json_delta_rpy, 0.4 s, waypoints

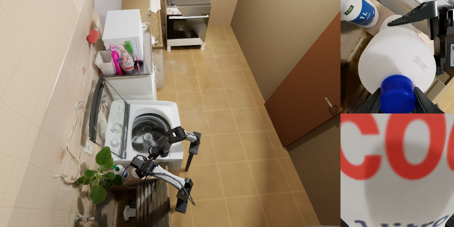R 360 158 617, 40 91 6, 85 -40 33, 77. L 317 176 736, 32 -6 -95, -56 -82 -13, 30. Camera 59 395 1939, 14 -50 -85, -96 -27 0

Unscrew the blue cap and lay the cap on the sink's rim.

{"right": {"position": {"x": 0.6, "y": 0.3, "z": 0.3}, "rotation": {"roll": 0.2, "pitch": 0.3, "yaw": -0.6}, "grip": 0.55}, "left": {"position": {"x": 1.7, "y": -0.6, "z": 0.5}, "rotation": {"roll": -14.2, "pitch": 10.4, "yaw": 49.9}, "grip": 0.15}}
